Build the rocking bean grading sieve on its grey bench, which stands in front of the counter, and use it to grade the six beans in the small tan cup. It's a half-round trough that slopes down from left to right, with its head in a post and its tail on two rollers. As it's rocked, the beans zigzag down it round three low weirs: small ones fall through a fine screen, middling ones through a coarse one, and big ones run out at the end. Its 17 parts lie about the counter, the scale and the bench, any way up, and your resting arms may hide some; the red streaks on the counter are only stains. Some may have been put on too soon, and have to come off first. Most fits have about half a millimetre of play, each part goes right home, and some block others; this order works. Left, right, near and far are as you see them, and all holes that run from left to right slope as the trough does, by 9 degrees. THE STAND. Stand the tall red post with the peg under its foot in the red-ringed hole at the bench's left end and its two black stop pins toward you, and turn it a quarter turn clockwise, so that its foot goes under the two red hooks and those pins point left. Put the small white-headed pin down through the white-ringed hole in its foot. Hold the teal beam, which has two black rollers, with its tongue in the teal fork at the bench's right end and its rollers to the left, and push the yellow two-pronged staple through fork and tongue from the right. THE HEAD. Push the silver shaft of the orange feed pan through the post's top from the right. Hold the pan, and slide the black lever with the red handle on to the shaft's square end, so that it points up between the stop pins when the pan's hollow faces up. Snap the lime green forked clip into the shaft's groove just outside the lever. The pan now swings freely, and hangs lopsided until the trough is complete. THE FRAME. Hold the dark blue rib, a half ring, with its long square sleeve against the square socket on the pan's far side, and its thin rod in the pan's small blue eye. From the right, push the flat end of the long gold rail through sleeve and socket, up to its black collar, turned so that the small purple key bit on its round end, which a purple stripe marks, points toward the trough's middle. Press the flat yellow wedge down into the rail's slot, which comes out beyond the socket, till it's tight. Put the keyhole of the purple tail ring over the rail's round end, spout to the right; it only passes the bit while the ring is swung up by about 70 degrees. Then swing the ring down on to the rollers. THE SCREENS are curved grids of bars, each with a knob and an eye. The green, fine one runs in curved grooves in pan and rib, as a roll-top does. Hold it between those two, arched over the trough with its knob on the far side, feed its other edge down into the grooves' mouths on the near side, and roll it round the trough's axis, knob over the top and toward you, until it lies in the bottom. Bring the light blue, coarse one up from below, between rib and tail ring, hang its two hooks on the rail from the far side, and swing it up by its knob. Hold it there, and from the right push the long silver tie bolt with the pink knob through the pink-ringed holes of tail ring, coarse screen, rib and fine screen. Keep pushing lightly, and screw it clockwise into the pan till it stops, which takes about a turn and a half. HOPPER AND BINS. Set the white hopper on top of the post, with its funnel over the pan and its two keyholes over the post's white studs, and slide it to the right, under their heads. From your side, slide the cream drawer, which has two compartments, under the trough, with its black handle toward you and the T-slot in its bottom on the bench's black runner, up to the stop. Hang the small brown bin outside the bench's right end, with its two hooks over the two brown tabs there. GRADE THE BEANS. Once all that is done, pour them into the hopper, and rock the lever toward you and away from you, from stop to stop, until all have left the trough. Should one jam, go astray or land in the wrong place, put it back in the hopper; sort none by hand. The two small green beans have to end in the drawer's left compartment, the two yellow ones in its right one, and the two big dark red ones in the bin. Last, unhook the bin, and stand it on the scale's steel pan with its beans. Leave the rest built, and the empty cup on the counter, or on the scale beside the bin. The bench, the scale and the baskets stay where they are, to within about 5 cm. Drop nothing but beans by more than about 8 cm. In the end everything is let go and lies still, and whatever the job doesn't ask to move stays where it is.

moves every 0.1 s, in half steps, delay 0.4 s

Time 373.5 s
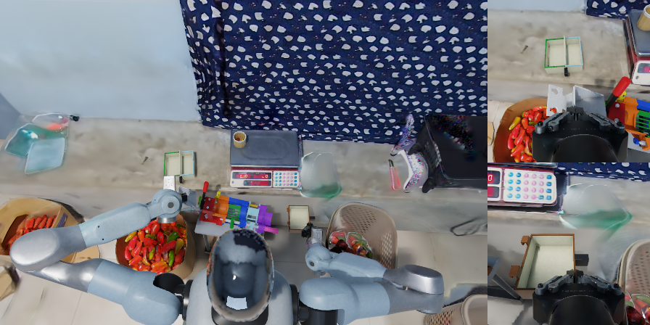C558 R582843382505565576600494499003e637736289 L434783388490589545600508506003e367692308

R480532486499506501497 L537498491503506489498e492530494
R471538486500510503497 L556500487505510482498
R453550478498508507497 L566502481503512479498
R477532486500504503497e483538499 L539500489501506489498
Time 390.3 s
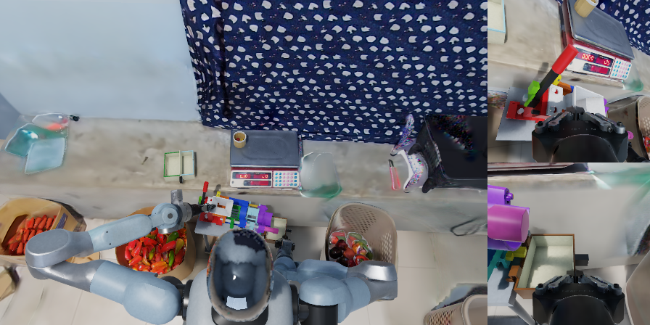C558 R555863374512567573599499485003e621766301 L471804386550577540586450488008e364707310

Re498508489 L484476488
L492486494
L493488495
L491488492
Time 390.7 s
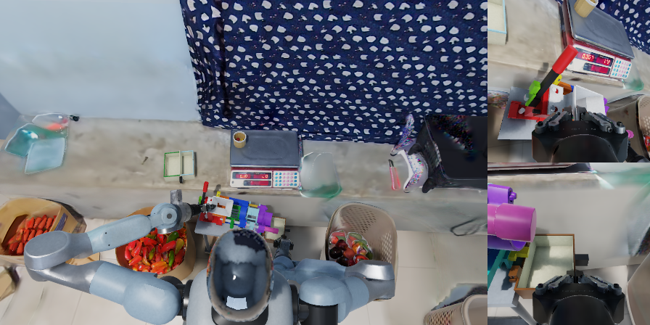C558 R554864375512567573599498485003e620768301 L470802386550577540586451488012e364708308

L492486494
L493488495
L492488494
L492488494
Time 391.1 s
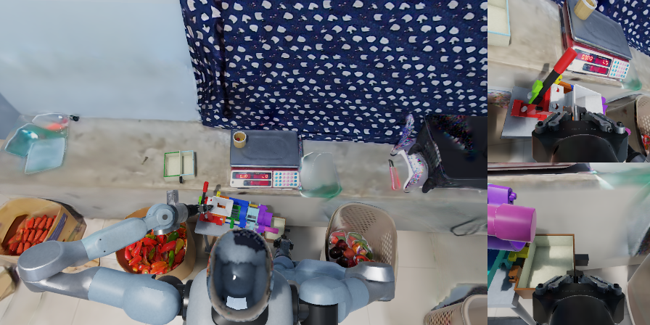C558 R554864375512567573599498485003e619768300 L467799384550577540586451488012e362711301

L495490497
Re498506489 L497494500
Re499506490
hold
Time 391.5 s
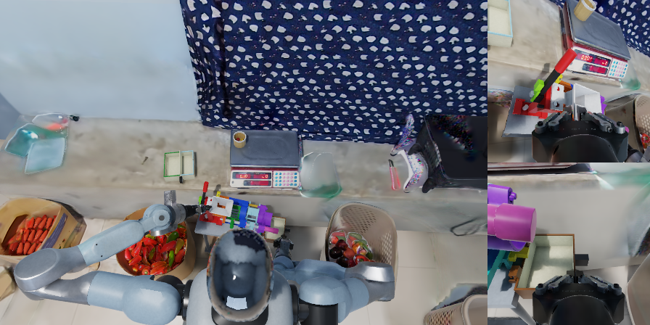C558 R554864375512567573599498485003e619768300 L466797382550577540586451488012e361712297

hold
hold
hold
hold
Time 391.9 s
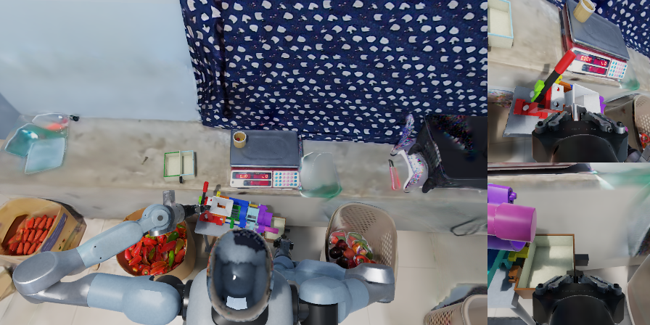C558 R554864375512567573599498485003e619769299 L466796382550577540586451487012e361713295

R500502500499500499497
R500506500
R500500500
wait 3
R501500499
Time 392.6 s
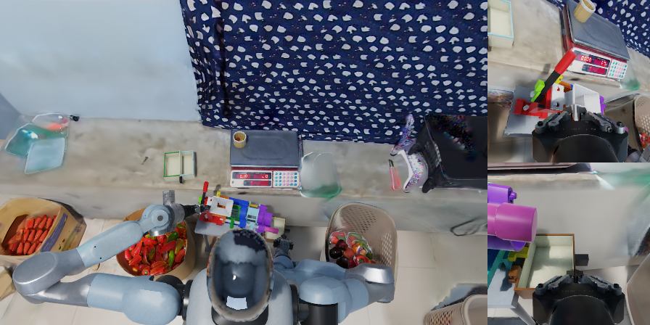C558 R554864375512567573599498485004e619769299 L466796382550577540586451488012e361713295

R503498497
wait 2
R501502499
R503504500
R503506500
R501510499
R501512499
R501512499
R500500500
R500500500
hold
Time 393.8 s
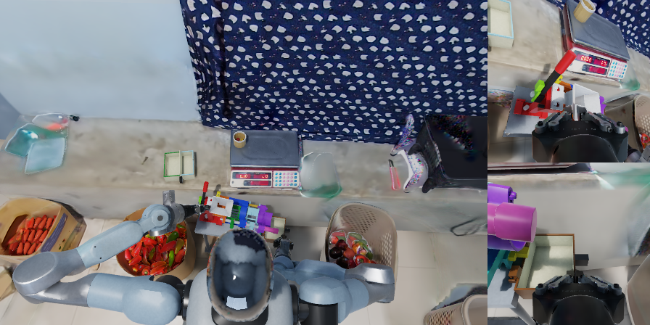C558 R554864375512567573599498485004e619769299 L466796382550577540586451488012e361713295

hold
hold
R501500499
R501498499497498497496
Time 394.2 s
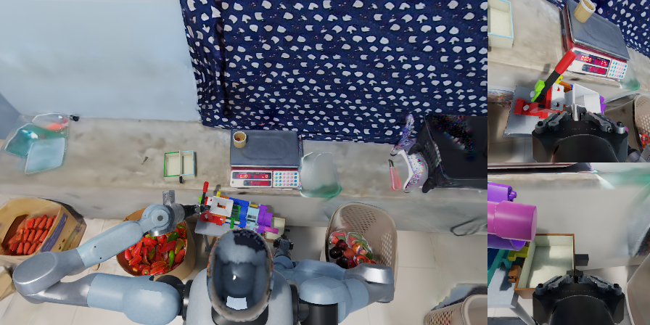C558 R554864375512567573599498485004e619769299 L466796382550577540586451488012e361713295

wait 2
R501504499
R501506499
R501508499
R501510499
R501512499
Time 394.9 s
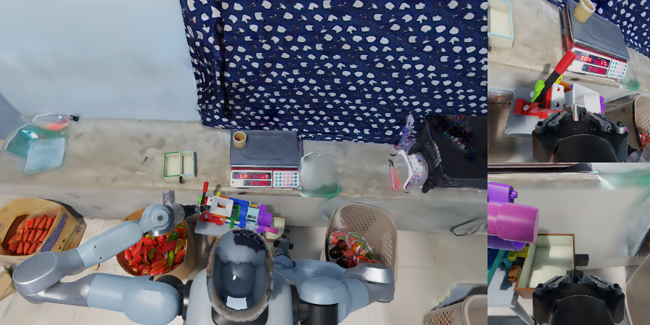C558 R554864375513568573599497486003e619769299 L466796382550577540586451488012e361713295

R501512499e496510487
R503510497e496510487
R503508497
R503506497
R503506497
R503508497
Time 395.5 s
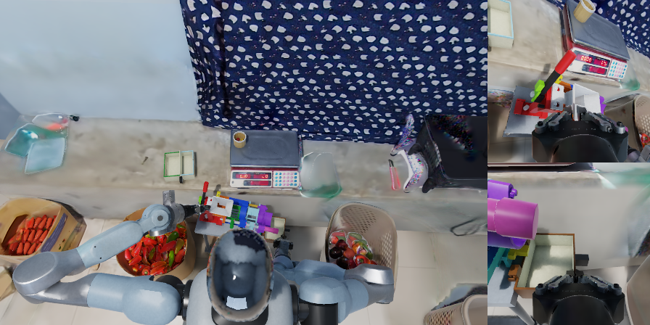C558 R554865375512567573599497486004e619770298 L466796382550577540586451488012e361713295

R503508497
R503506497
R503506497
R503506497
R503506497
R503504497
R503504497
R503504497
R503500497
R506498497500500497496
R506498497
R504500499
R504502499
R504504499
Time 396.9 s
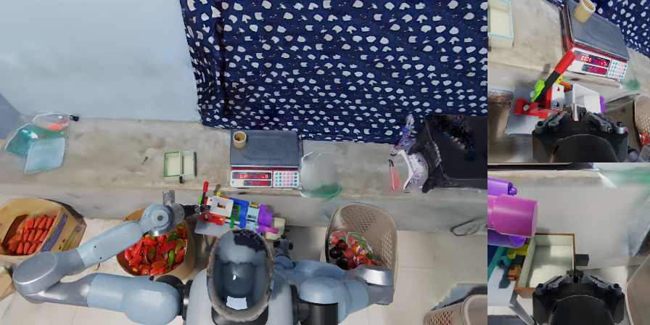C558 R554865375512567573599496486004e619770297 L466796382550577540586451488012e361713295

R504504499
R504506499
R506506497
R506504497
R506504497
R506504497
R506504497
R506504497
R506504497
R506504497
R504504499 L475500517500498503509
R501504499 L450500534500496508509
L457498533501494507506
R501502499500500500514 L463504536501494507500
R501502499500500500512 L456514544501496510500
R503500500500500500509 L449518551502496511500
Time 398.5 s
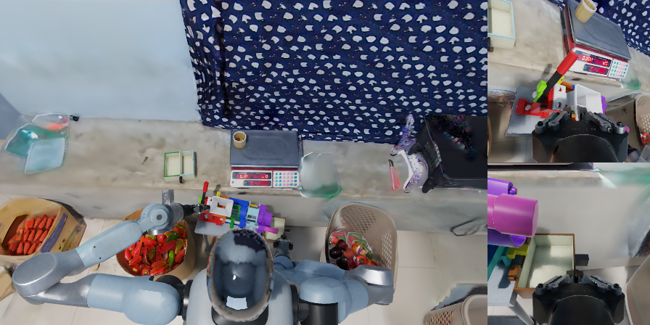C558 R554865375513567573599496486004e619770297 L463796384548578540587452488016e360713295

L449518551501494510500
L449520551499494511500
Re501504489 L451520550499496511500
R498482486e505500479 L449522548499496511500
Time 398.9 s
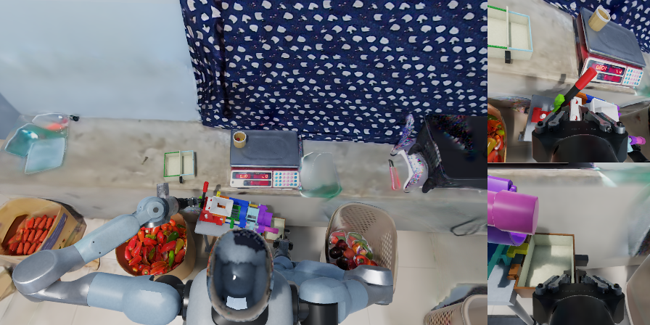C558 R554866375513568573599496486014e618771297 L454797392542580543590458491019e361712297

R495468470 L446522551499494511500
R488462465 L451522550499494511500e508496530
R495452470 L451522550499494511500e510498532
R500446470 L449522551498494513500
